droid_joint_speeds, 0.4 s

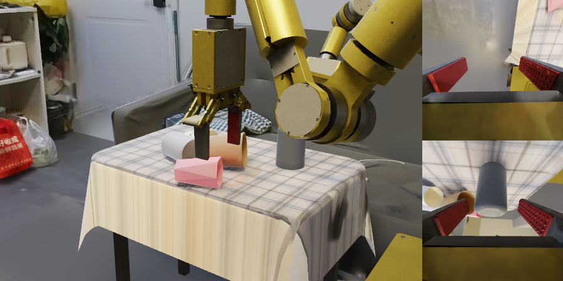R joints -64 95 -128 89 47 -79 -49, 468 -6 98, 0 73 -69, -100 -5 -5, 82. L joints -122 -84 108 -117 -25 144 -33, 407 436 166, 0 1 -100, 1 -100 -1, 83. Camera -19 1060 428, 55 -78 -31, -82 -58 0

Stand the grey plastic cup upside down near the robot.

[0.12, -0.13, 0.11, 0.30, 0.16, -0.28, 0.18, 0.00, 0.00, 0.00, 0.00, 0.00, 0.00, 0.00, 0.00, 0.00]
